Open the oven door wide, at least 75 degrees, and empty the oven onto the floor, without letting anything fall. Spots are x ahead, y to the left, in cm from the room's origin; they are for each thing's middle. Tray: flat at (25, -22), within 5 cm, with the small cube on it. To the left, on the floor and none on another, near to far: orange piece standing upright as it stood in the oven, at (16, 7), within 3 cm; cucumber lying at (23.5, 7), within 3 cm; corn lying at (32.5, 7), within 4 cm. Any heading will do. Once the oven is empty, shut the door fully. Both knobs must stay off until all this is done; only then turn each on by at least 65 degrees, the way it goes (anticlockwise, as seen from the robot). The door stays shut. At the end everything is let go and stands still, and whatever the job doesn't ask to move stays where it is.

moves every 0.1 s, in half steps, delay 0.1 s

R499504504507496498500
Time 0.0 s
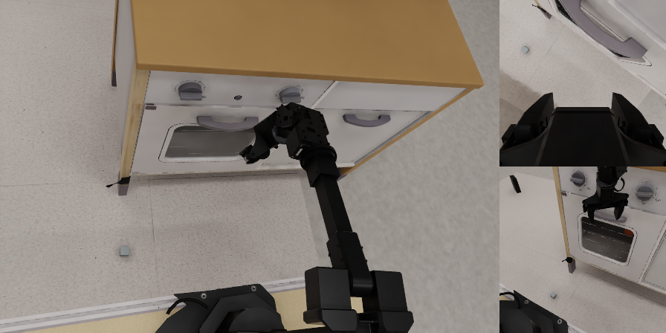C559 R561657332492598518430507429056

R500508510514492495500
R498516516525482487493
R497520523536474483493
R492522524544466479489
R492522524552462475492
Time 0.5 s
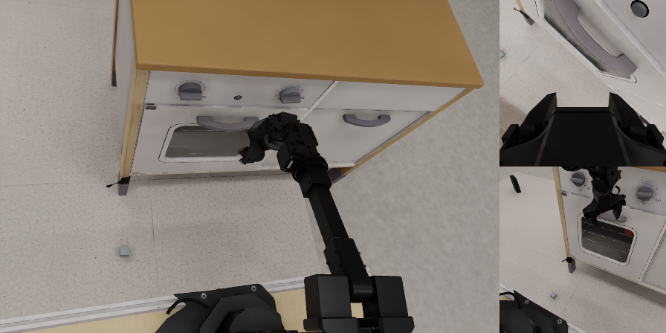C559 R561661337496593538442529424048

R488520519554460473491
R486516515553460471495
R484512511553460471500
R481512508552460472500
R483514509547466476500
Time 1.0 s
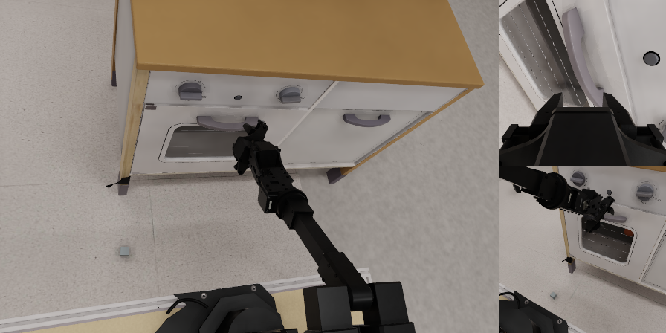C559 R557663343493557582486580442038

R481518511540470478500
R482524519526478482500
R486526527517486488500
R491524531511492493500
R493520535504496498500
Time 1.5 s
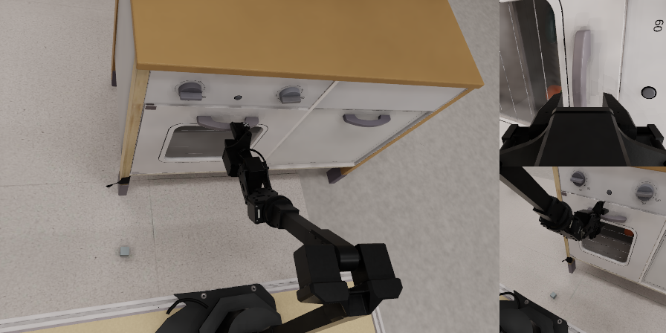C559 R553667346485539591505592461038

R493512528
R496506522
R497504513501498498462
R498502509501498498462
R499502504501498498477
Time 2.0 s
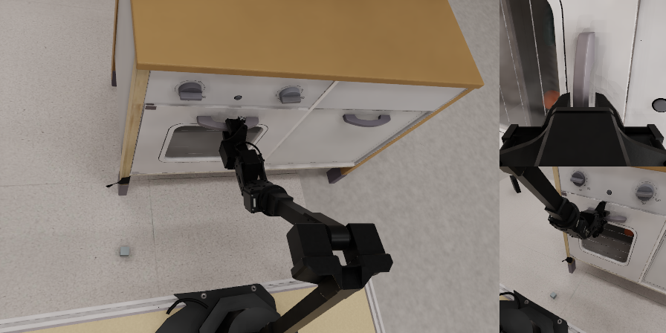C559 R552669350484539591507592462015

R498500506501498498486
R498498506501498498486
R498500506501498498486
R499500504
hold
hold
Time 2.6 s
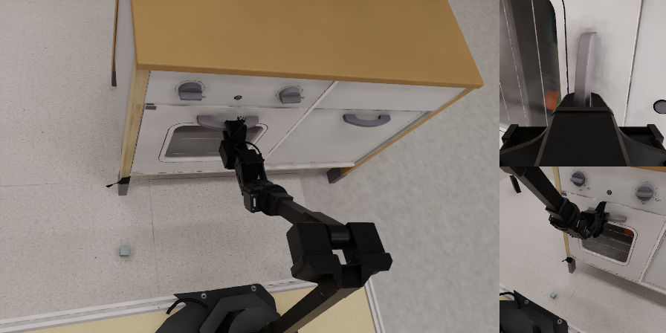C559 R552669351484538591507592462015

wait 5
R498498499500502500505
R499498494
R498498480502508501500
R496498469502512501500
R488498453500518503500
R484498439500522503500
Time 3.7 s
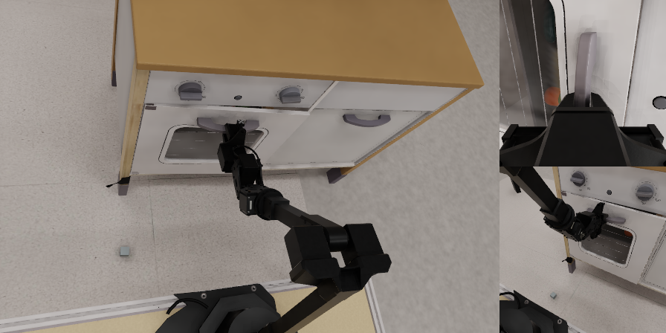C559 R552669347492537593504593463015

R475498428500524503500
R469498423499524502500
R460498421500522500500
R455498422500522497500
R447498425498522496500
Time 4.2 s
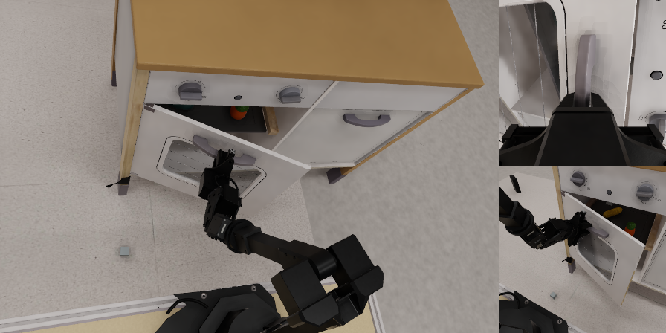C559 R548669330518537591488593465015

R438498429498520496500
R429498435498518493500
R425498439498520493500
R423498445498522493500
R412498450496520492500
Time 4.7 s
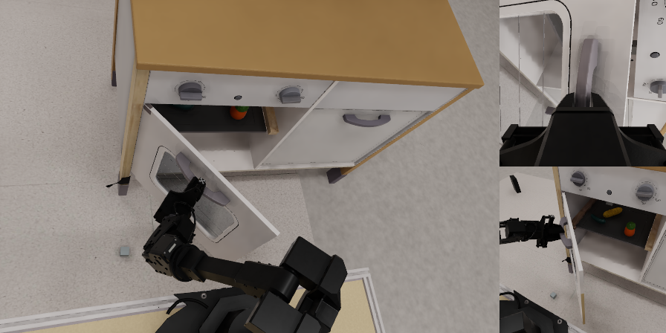C559 R537669316541537583478593469016

R409500457496520492500
R407502463495518494500
R410502473495516496500
R415502479496516499500
R433502486496512499500
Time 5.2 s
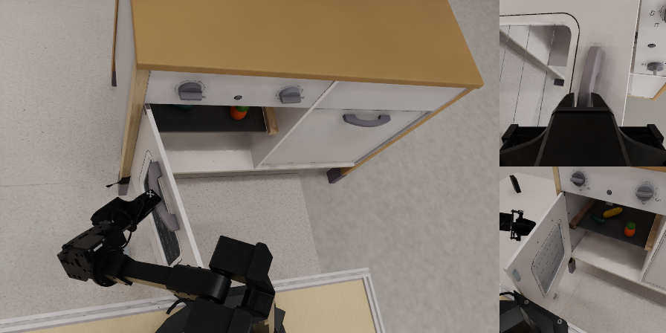C559 R518669308562536570475593474016

R446504491494508501500
R462502493494506501500
R476502494
R485500493
R489500494
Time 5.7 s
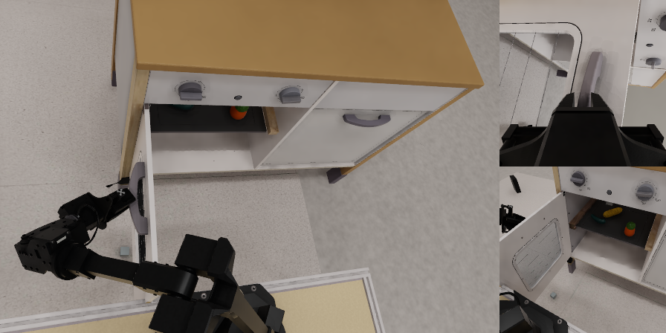C559 R510669307568535564474594477016

R489498494
R489500494
R489500494
R489500494
R491498495
R491498495
R486494492499494502519
R481488488498490503519
R484470485501484506516
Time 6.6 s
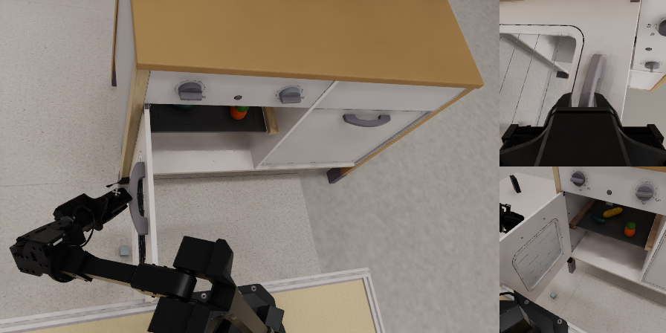C559 R507669306566536566476593474027

R490450490502482507505
R504428508511480519510
R518420522518482529508
R546420548527494544512
R564428568531502555508
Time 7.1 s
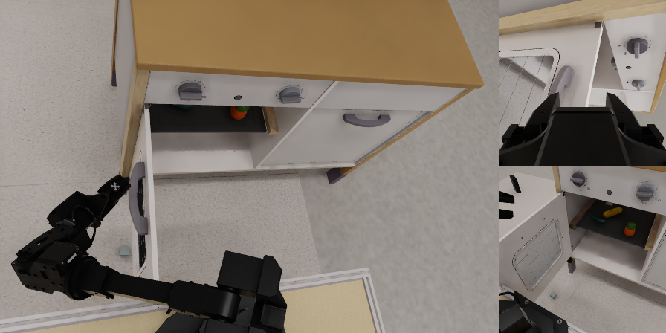C559 R505654307547538580465591477046

R592454584530514556507
R605474590530518559500
R612506584525522552500
R614526581520524549500
R608552576512522540500
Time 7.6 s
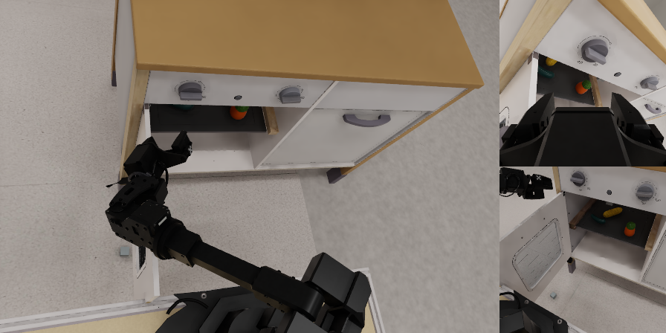C559 R523647327534537587423563503055

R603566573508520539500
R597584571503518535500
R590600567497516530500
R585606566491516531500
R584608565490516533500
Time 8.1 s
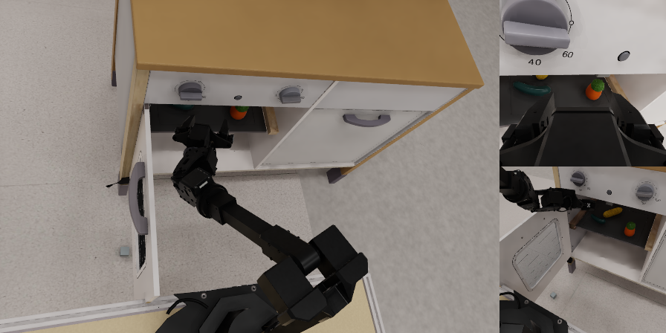C559 R542663346528542586406531515055

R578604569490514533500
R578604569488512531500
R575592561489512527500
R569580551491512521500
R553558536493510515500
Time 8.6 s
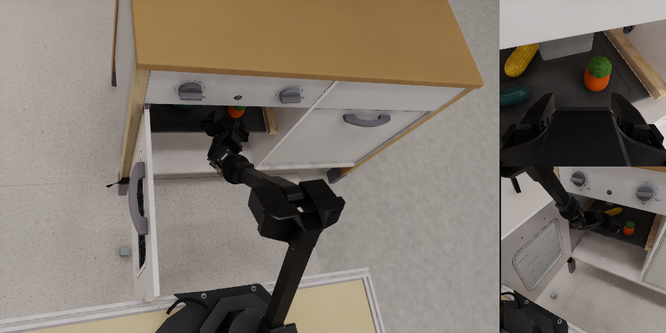C559 R556688365519554582402504520055

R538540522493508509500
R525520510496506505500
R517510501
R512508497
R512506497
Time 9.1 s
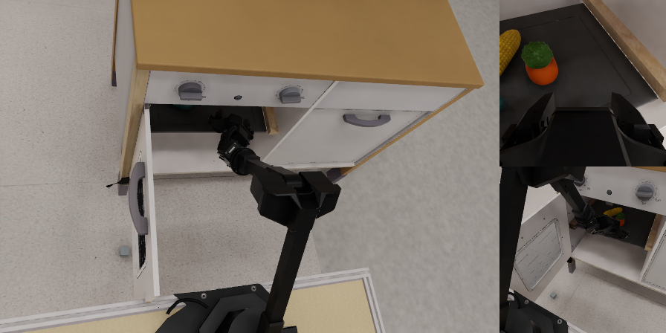C559 R559692368519557580402501522055

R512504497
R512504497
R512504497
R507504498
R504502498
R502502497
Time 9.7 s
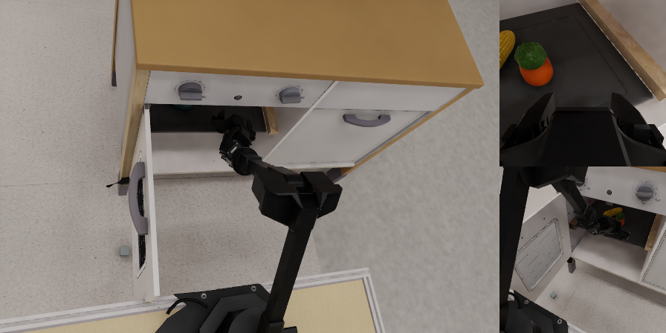C559 R561692368520557580403501523055

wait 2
R496498505500492500500
R492496507501482498500
R486494512501470498500
R483492515500462497500
R482494514500460497500
R482494519501462498500
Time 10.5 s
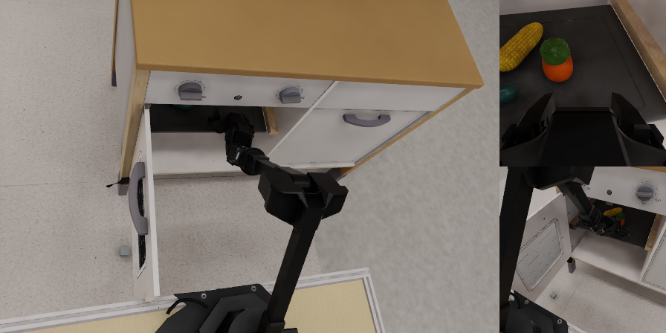C559 R557692370500557582400502498055

R479500524500464500500
R475508526499466502500
R479512534499476502500
R480512542499486502500
R482514546500494500500
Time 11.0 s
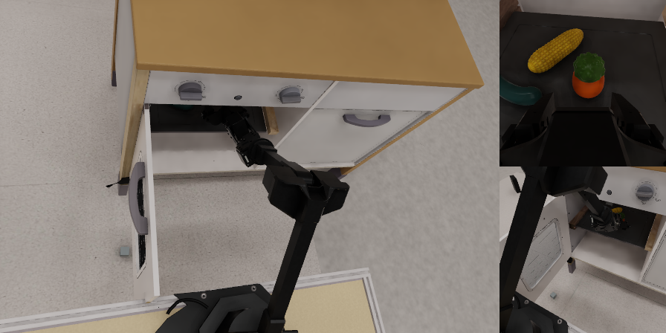C559 R550693378475558578405500469055

R483514548
R485512536
R487508523
R485504509501498498460
R485500503501496498460
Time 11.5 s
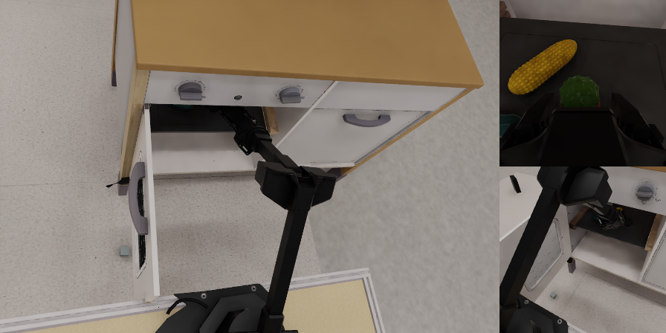C559 R550696385475558578405501470041

R486498502500498500460
R489498501500498500464
R489496501500498500464
R489498501500498500464
R489498501
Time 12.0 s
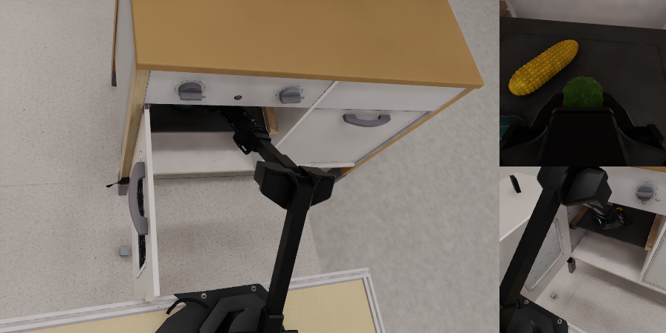C559 R549696386475558578405500469037

R494498501
hold
hold
hold
R502494494502498501490
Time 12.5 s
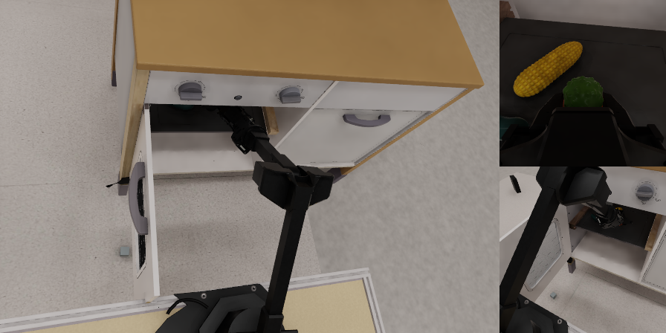C559 R548696386475558578405500469037

R501490488506498502490
R507478465510490503490
R509470443514484505490
R511464417516472505490
R519464398519464505490
R508492385510456500490
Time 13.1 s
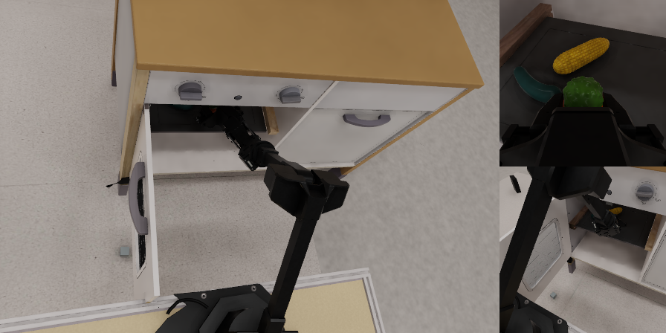C559 R547691369454548575416503446037

R497518384502450497490
R490552389498448496490
R490570399495452496490
R490594406491454495490
R488608407487454497490
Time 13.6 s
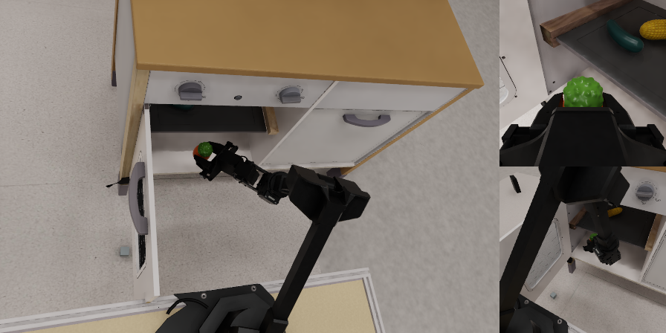C559 R543701345429550550447508416037

R489610410488454499490
R491606417491456498490
R490604419494460498490
R490606416494460498490
R489606413493458499490
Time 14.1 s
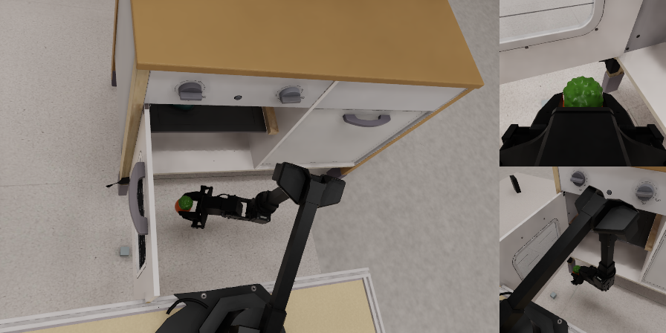C559 R540728322418556512487502401037

R489606413496458499490
R490606411496460499490
R492606410496460499490
R491606414498462499490
R493604421500466500490
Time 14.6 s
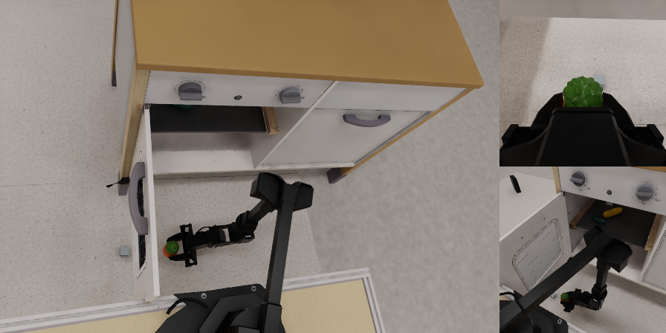C559 R538757300421557478527500404037

R495592438500474500490
R496582454500482500490
R497560472500490500490
R498544486
R498526493
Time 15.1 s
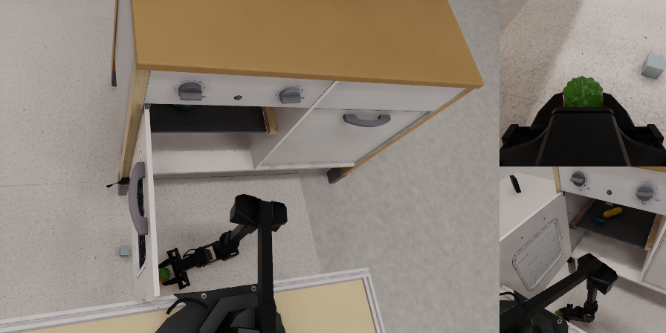C559 R538776291426559467541501409037

R498516496
R498506496
R498500496
R498498496499500502520
R498498496499500502520
